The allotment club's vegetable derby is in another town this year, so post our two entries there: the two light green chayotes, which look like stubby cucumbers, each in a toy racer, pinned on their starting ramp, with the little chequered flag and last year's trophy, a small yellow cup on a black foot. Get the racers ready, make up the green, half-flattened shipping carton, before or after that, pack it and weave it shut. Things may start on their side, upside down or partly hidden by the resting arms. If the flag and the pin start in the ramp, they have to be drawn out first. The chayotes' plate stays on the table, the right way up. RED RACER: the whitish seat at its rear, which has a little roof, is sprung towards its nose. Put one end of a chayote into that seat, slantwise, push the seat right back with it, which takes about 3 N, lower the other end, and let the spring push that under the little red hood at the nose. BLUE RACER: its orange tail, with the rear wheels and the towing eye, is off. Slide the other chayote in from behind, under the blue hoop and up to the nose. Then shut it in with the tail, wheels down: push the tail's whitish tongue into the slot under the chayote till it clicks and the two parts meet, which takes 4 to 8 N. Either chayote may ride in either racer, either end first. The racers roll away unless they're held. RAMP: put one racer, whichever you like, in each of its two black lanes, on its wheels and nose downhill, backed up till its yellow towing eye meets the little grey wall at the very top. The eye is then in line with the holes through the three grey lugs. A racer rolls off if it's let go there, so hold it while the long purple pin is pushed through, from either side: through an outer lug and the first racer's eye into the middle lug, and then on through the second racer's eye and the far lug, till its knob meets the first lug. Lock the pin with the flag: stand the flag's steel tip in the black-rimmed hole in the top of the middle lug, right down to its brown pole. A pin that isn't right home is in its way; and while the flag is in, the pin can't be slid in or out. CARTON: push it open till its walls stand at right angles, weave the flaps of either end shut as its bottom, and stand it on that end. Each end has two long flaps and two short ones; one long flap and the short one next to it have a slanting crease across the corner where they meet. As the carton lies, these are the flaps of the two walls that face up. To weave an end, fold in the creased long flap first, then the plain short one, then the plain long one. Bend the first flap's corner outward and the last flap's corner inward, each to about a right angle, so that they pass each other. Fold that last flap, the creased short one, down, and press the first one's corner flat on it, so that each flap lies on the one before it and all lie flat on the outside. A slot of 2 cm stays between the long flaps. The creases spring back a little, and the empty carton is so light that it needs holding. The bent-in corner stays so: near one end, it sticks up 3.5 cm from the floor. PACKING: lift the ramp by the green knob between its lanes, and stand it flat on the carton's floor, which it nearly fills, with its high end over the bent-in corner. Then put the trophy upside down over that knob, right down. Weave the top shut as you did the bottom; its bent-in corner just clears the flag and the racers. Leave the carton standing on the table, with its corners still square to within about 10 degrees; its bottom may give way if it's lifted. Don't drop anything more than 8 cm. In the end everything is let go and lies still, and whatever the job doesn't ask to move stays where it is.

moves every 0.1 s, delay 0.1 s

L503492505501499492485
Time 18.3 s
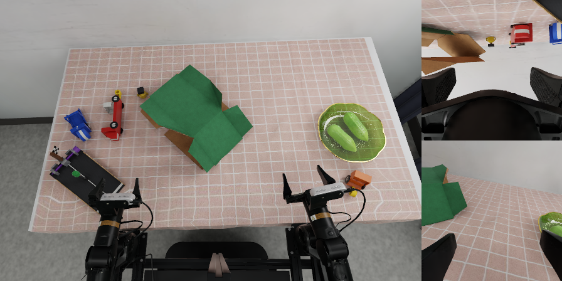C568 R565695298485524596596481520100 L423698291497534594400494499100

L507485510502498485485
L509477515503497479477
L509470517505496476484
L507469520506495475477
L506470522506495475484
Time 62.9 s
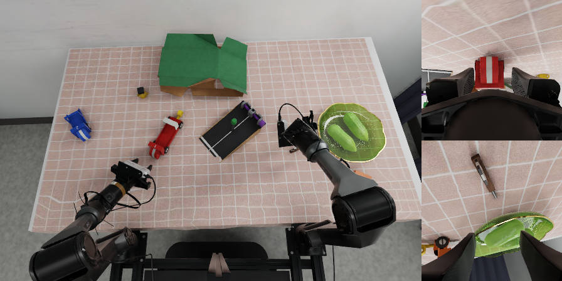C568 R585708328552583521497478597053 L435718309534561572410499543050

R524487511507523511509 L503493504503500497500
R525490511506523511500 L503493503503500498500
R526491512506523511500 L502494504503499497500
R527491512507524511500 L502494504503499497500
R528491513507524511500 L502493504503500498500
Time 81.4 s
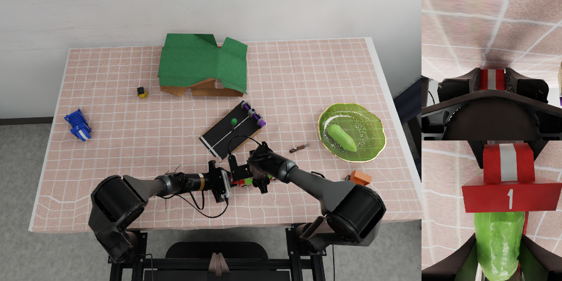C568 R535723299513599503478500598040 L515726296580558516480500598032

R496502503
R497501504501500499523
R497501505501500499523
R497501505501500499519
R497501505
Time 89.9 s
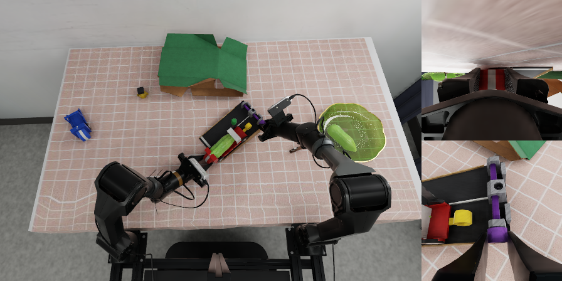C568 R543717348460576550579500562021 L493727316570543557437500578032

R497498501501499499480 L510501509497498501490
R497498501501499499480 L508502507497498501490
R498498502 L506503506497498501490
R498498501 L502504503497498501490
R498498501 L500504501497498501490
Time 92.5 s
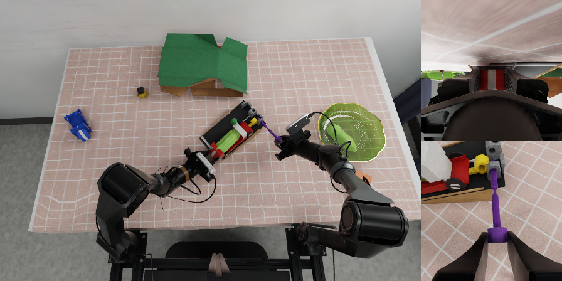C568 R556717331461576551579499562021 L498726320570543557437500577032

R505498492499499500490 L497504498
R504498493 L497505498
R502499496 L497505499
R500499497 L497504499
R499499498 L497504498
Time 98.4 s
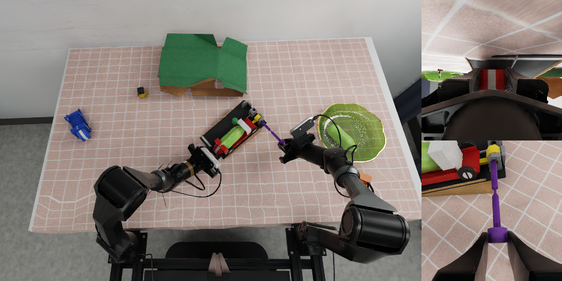C568 R559716328461577551578499562021 L501724323569546556437501577032

L501508500502500498490
L501507499
L500506499
L500505498
L500504498
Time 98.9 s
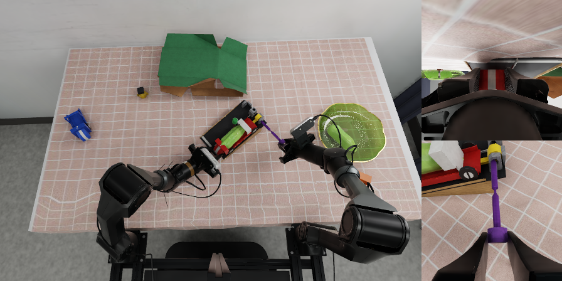C568 R559716328461577551579499562021 L502725324570543557437500577032

R497500503 L499504498
R495500505 L499504498
R493500508 L499504498
R492500509 L499504498
R491499510 L499504498
R491499511 L499504498
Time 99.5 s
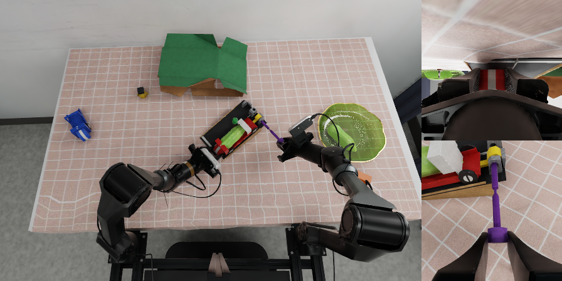C568 R557717330461577551579499561021 L502725324570543557437500577032

R490499512 L499504498
R488499513 L499503498
R491500509 L499503498
R492500509 L499503498
R492499509 L499503498
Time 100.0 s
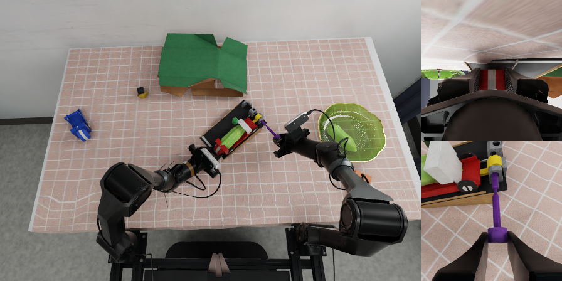C568 R555717333461577551579499561021 L502725324570543557437500577032

R491499510 L499503498
R491499509 L499503498
R492499509 L499503498
R492499509 L499503498
R493499508 L499502498
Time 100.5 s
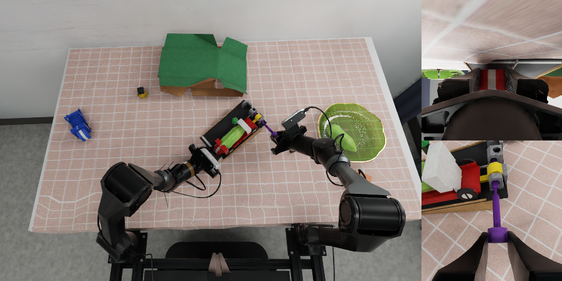C568 R553717336461577551579500561021 L502726324570543557437500577032

R494499506 L499502498
R496499504 L499502498
R497499503 L499502498
R497499503 L499502498
R497499503 L499502498
R497499503 L500502498
R497499503 L500502499
R497499503 L500502499
R497499503 L500502499
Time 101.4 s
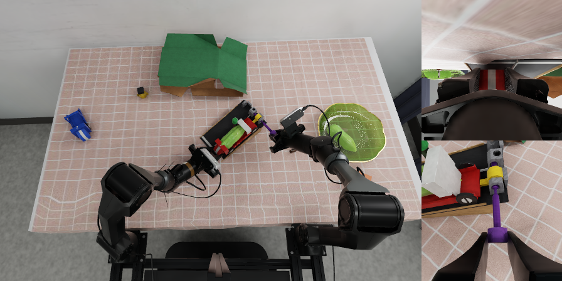C568 R552717337461577551579500561021 L502726324570543557436500577032

R498499502 L500502499
R498499502 L500502499
R498499502
R498499502
R498499502
R498499501
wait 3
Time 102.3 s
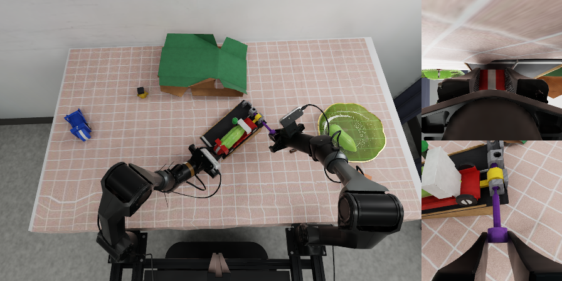C568 R551717338461577551579500561021 L502726324570543557436500577032

R499500500501500500518 L499499499
R499500500501500500518 L499497499
R500500500501500500514 L499497499500500500521
R505500502 L499497499500500500521
R507501502 L500496500500500500517
R507501502500503500500 L502489505503500498500
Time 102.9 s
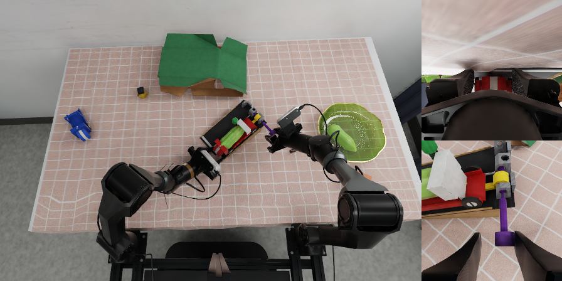C568 R549716338459576550577499564038 L501728322569547556436501577050

R507501502500503500500 L503488505504500498500
R507501502500503500500 L503488505504500498500
R506501502500503500500 L503488505504501498500
R512489495500503500500 L503488505504501498500
R517476489499503500500 L503488505504501498500
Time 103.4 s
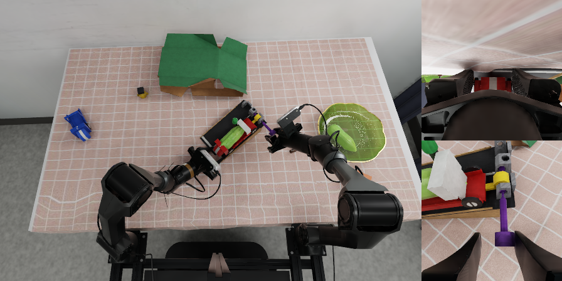C568 R549716337459576550577499564038 L501728322568547556436502577051

R518473487499504500500 L503487505504500498500
R506472490498504498500 L493482498504500498500
R494470494497505497500 L483476490504500498500
R487469498497505496500 L478473486504500498500
R479477498496505496490 L472470495505495497500
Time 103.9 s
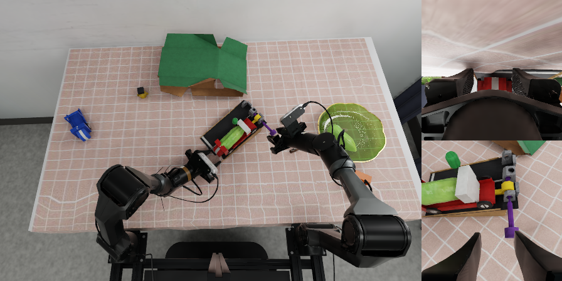C568 R548705333459578547576500565038 L497728318568549554437502577051

R473485498496506495490 L466469504505490496500
R468488498496506495495 L461470508505487496500
R481491503498506497500 L472474511505490496500
R480495504498506497490 L472475513505488496500
R474498503496505497490 L467475514505486496500
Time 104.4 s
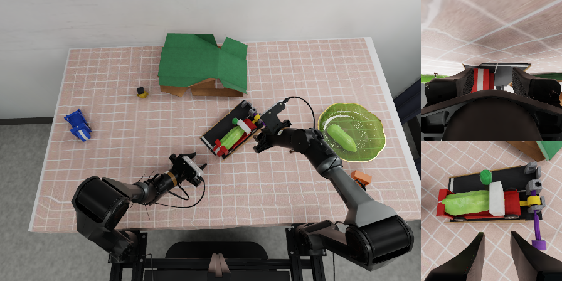C568 R534699329465584541575500566026 L484723315562551560429502571051

R465498502495505496495 L460474515504484496500
R478498504498505498500 L471477514505488496500
R477500503498505498491 L471478514505487497500
R471501503497504497491 L466477514505486497500
R462502502496504497495 L458476514504483497500
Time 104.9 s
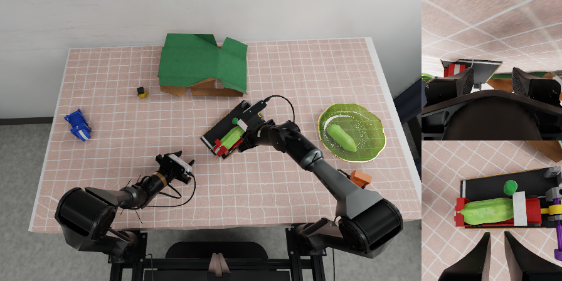C568 R522698328470589535576500565013 L472720317551552568419503558051

R475501504498504498500 L470478513505488497500
R480509505498504499500 L469479513505487498500
R479516505498504499500 L463478513505486498500
R475520505498503498500 L458478513505484498500
R483522506499503499500 L455479513504483498500
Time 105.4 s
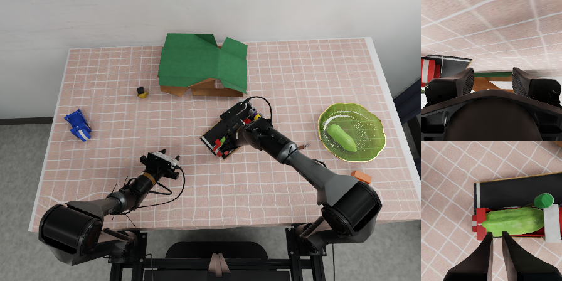C568 R509702327476593529577500564010 L457718319537554576409504542051

R493521508500503501500 L455479513504483499500
R499520510501503502500 L456480512505484499500
R501517511502503503500 L456481512505484500500
R502516511502503503500 L455481512505484500500
R503514512502503503500 L456481512505485500500
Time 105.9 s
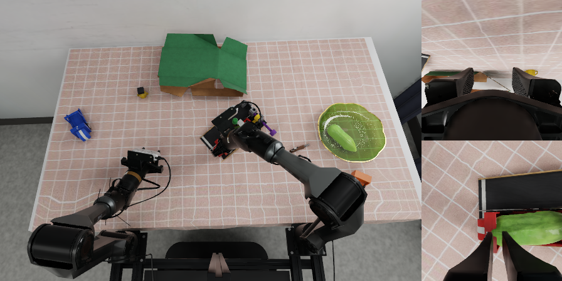C568 R506710326478594527576499565010 L439717321518557580402504519051

R504513512502503503500 L455481513505485500500
R504513511502503503500 L455480514506484501500
R504513511502503502500 L455479516507485501500
R505516510502503502500 L453479516507484502500
R507520509501503501500 L451480517507484502500
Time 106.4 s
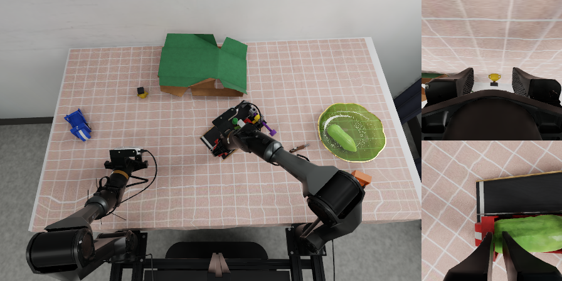C568 R505712328476593529576500564010 L422717322501560580400504498051

R509523509500503500500 L452483516505484503500
R511522507499503499500 L451484515505484503500
R512522505498503498500 L449485515505483503500
R513522504498503498500 L450485514505484503500
R513522504497503498500 L449485514505483503500
